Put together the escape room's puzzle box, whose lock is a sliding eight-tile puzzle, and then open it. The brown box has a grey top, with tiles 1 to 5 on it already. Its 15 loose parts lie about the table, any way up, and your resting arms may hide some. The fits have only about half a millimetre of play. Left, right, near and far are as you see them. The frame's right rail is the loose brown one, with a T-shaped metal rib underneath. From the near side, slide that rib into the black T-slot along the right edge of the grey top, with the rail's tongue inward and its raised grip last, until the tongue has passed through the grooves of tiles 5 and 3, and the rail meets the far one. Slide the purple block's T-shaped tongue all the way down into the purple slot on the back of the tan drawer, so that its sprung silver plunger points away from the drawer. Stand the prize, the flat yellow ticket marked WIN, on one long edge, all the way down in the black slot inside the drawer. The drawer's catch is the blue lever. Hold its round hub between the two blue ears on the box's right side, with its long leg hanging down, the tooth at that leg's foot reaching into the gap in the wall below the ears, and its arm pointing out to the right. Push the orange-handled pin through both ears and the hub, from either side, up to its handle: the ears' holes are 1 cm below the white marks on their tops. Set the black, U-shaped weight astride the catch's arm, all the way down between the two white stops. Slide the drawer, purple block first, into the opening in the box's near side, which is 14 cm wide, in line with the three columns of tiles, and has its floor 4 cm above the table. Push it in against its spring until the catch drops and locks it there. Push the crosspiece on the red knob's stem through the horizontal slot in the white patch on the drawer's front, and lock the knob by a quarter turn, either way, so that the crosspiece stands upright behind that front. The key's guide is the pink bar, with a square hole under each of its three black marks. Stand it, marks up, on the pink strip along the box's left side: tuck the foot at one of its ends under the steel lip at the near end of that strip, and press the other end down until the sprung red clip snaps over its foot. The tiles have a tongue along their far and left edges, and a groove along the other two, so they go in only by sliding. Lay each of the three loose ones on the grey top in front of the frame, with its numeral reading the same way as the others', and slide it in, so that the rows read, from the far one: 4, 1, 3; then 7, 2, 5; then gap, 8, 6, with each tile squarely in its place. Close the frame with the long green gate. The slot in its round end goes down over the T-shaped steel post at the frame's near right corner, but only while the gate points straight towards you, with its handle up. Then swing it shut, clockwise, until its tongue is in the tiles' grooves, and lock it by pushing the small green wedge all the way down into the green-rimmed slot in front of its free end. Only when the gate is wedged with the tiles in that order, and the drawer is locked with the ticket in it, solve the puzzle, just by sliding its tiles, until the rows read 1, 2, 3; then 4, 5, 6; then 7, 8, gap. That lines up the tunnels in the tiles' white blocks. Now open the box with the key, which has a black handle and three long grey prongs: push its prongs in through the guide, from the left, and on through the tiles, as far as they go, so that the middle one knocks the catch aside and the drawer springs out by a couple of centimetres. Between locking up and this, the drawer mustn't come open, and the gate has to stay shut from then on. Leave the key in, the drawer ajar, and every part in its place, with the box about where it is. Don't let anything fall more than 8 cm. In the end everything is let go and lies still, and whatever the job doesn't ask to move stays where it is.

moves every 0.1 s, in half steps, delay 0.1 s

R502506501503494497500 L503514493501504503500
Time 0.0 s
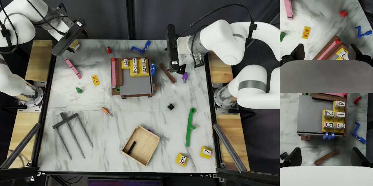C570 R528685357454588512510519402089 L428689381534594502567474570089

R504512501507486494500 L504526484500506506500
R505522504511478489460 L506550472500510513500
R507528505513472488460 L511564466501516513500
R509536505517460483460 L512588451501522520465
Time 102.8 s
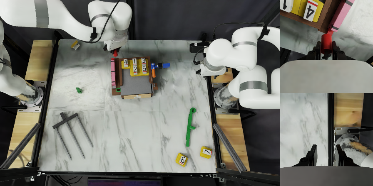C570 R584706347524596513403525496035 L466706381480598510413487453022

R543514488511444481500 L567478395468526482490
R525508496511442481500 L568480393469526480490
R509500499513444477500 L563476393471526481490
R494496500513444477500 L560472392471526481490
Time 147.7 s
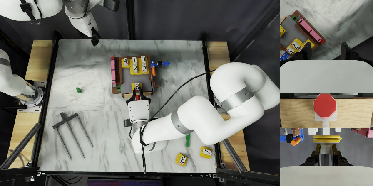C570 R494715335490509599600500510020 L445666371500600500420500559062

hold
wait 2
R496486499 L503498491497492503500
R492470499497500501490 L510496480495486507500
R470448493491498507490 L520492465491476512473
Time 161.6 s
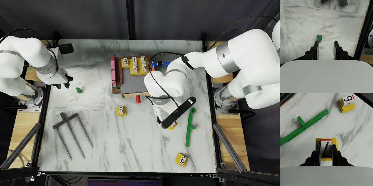C570 R536722294534586463574500567020 L407706334500600500401500490031

R395476580501534503490
R395476582501534503490
R396476583499532502490
R394476584499534502490
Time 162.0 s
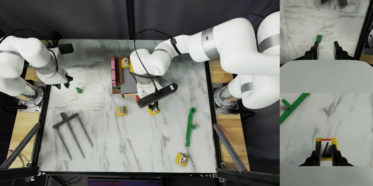C570 R512717313522587455590499544020 L407706334500600500401500490031

R396476585499534502490
R395476587501532503490
R407480576502528501490
R418484565499524502490
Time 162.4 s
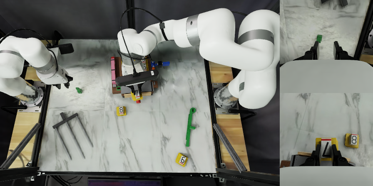C570 R494713328512587452597499523020 L407706334500600500401500490031

R445502544499516502490
R467518526499510502490
R486522510
R496520505
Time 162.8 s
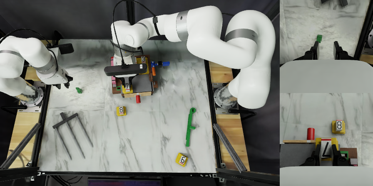C570 R482714338505586450599500510020 L407706334500600500401500490031

R500512500
R500508500
R500506500
R500506500
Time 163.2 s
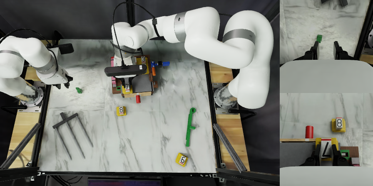C570 R482716338505586450600500510020 L407706334500600500401500490031

hold
hold
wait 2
R499504502502500501509
R499510502
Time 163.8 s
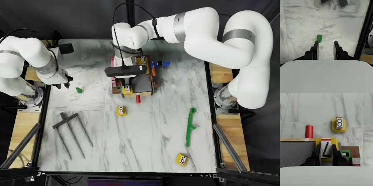C570 R482717338505587450600500510020 L407706334500600500401500490031

R502512501
R502510501
R501506503
R500502506
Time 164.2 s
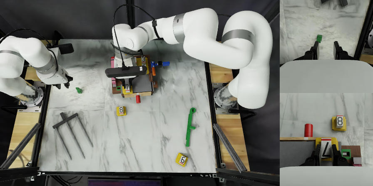C570 R482719338505587451599500510020 L407706334500600500401500490031

R501502509
R500502513
R500502517
R498502523
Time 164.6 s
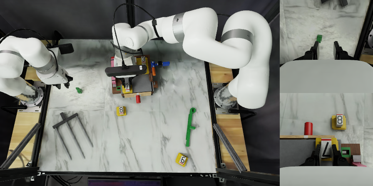C570 R482719340505587451599500510020 L407706334500600500400500490031

R498502533
R497502544
R494500549
R494500551
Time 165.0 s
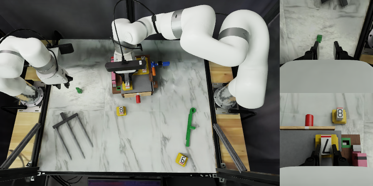C570 R481719345505587450599500510020 L407706334500600500400500490031

R493500559
R494500555500502500509
R494500551500500500495
R494500551500500500495
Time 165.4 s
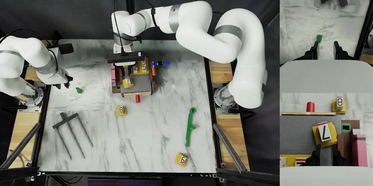C570 R480719357505587450599500510018 L407706334500600500400500490031

R493500547500502500495
R500500500500500500495
R500500500500500500495
R500500504500500500495
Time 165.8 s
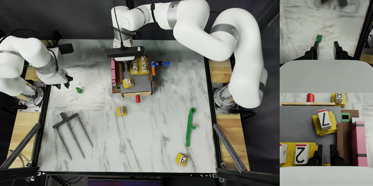C570 R480719362505587450600500510013 L407706334500600500400500490031

R500500513500502500495
R499500502500500500495
R500500500500500500495
hold
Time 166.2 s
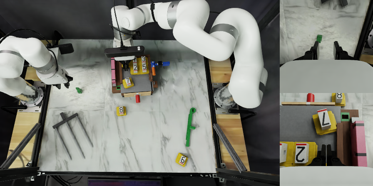C570 R479719363505587450600500510001 L407706334500600500400500490031

hold
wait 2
R500490487500492500532
R501480475500484500532
R499464457500472500525
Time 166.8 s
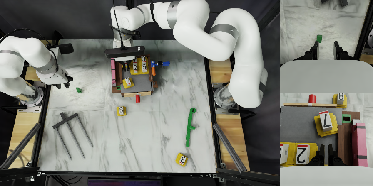C570 R480719362506586450599500512006 L407706334500600500400500490031

R501454445500464500507
R500468449501470503500
R505488459501478503500
R508506473500490500500
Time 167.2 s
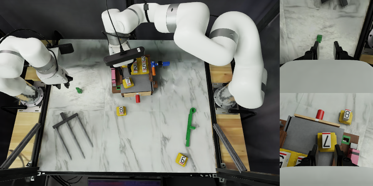C570 R481711351517587453594500535031 L407706334500600500400500490031

R506516483
R505512493
R504504495
hold
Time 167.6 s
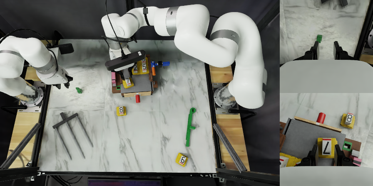C570 R482713348519587454593500537031 L407706334500600500400500490031

hold
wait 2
R500512494
R500526489
R504530484
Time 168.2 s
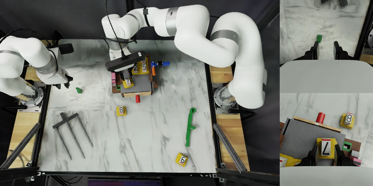C570 R481715347518587454593500537031 L407706334500600500400500490031

R507530486
R506522489
R505514491
R504506495501500498490
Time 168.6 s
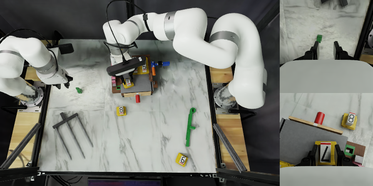C570 R482719345518587454593500537031 L407706334500600500400500490031

R503502499501500498490
R500500500500500500493
hold
hold
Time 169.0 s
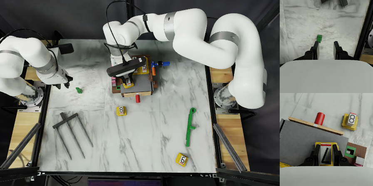C570 R483720345519587454593500537022 L407706334500600500400500490031

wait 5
R500500500500500500495
R500500500500500500495
R500500500500500500495
R500500500500500500495
R500500500500500500495
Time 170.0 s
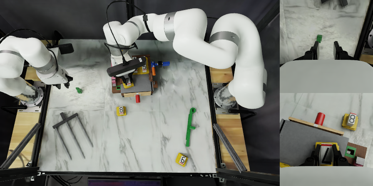C570 R483720345519587454593499537021 L407706334500600500400500490031

R498500499500500500495
R498500499500500500509
hold
hold
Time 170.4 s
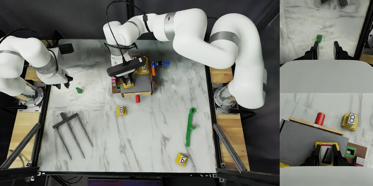C570 R483720345519587454593499537020 L407706334500600500400500490031

hold
R497500501500506500500
R497500501500514500500
R497500501500518500500
R497500501500518500500
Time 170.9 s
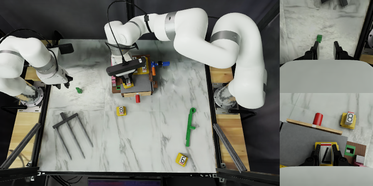C570 R482720344516586452595499531021 L407706334500600500400500490031

R496500505500518500500
R498500506500518500500
R498500506502516501500
R498498506502516501500
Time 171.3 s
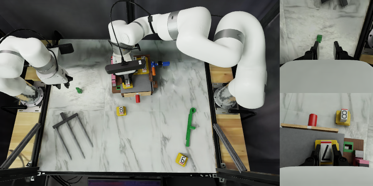C570 R481720345510587451598499518021 L407706334500600500400500490031

R497498507500512500500
R498498512500510500500
R497500518
R497500525
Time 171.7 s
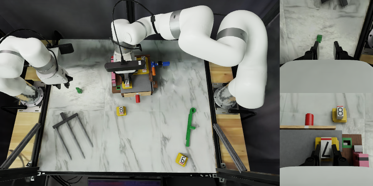C570 R481720346506587450600499510020 L407706334500600500400500490031

R497500526
R497498526
R495498530
R496498533
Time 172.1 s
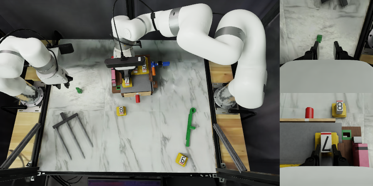C570 R481720351505587450600499509020 L407706334500600500400500490031

R495500541
R494500549
R493500547
R494498538
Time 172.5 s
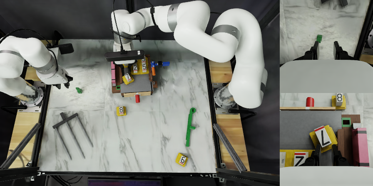C570 R480720358505587450600499509020 L407706334500600500400500490031

R496498528
R497500520
R499500508
R500500504
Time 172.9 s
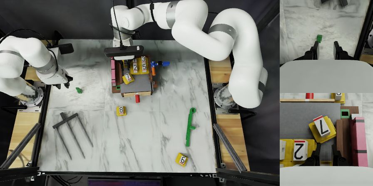C570 R479720364505587450600499509019 L407706334500600500400500490031

hold
hold
hold
R502500501500500500514
R502500501500500500510
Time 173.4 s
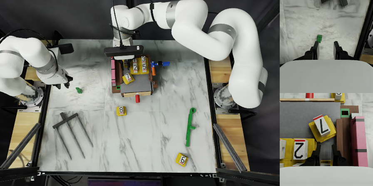C570 R479720364505587451600499509021 L407706334500600500400500490031

R502500501500500500506
hold
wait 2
R501500481
R503500463
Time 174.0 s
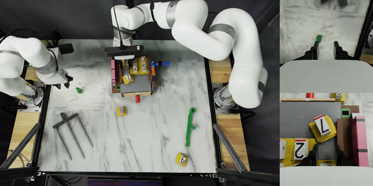C570 R479720365505587450600499509030 L407706334500600500400500490031

R506500445
R507500441
R506500449
R505500459
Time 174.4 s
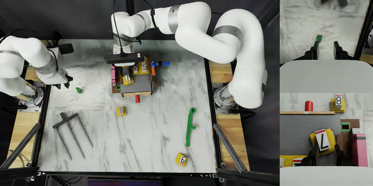C570 R480720354505587451600500509030 L407706334500600500400500490031

R504500478
R503500493
hold
hold
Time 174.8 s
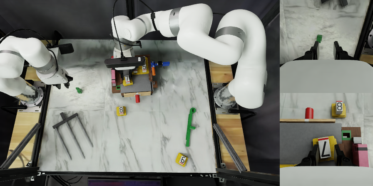C570 R480720350505587451600499509030 L407706334500600500400500490031

R498500499500500500495
R498500499500500500495
R500500500500500500495
R501500498500500500495
R501500498500500500495
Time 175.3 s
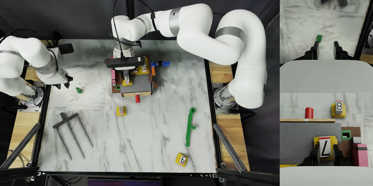C570 R480720350505587451600499509024 L407706334500600500400500490031

R500500500500500500495
R500500500500500500495
R498500499500500500495
R498500499500500500495
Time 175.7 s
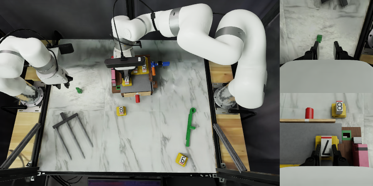C570 R480720350505587451600499509020 L407706334500600500400500490031

R500500500500500500495
R500500500500500500509
hold
hold
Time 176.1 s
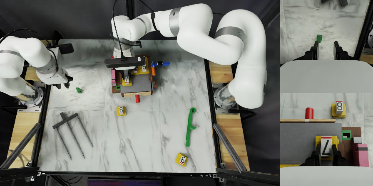C570 R480720350505587451600499509020 L407706334500600500400500490031

hold
R498500516
R496500533
R493500547
R494500549
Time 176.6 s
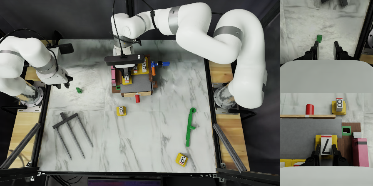C570 R480720354506587450600499509020 L407706334500600500400500490031

R495500547
R495500543
R495500530
R496500522
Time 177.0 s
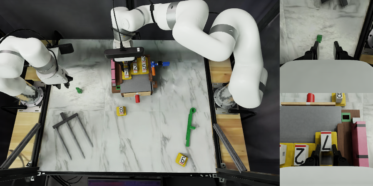C570 R479720363506587450600499509020 L407706334500600500400500490031

R497500514
R499500508
hold
hold
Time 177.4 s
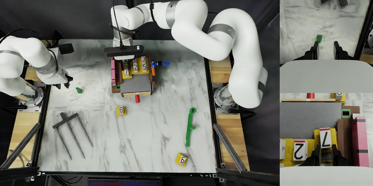C570 R479720364506587450600499509020 L407706334500600500400500490031

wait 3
R499500502500500500514
R499500502500500500510
R499500502500500500506
hold
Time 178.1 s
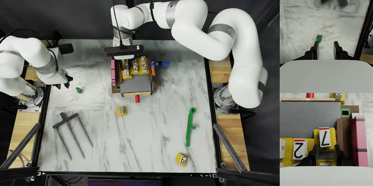C570 R479720365505587450600499509030 L407706334500600500400500490031

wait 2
R503500482
R503500463
R503498456500502500500
R505500463
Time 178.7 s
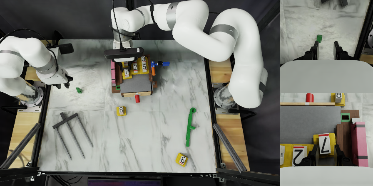C570 R479720362505587450600499509030 L407706334500600500400500490031

R503500480
R501500492
hold
hold
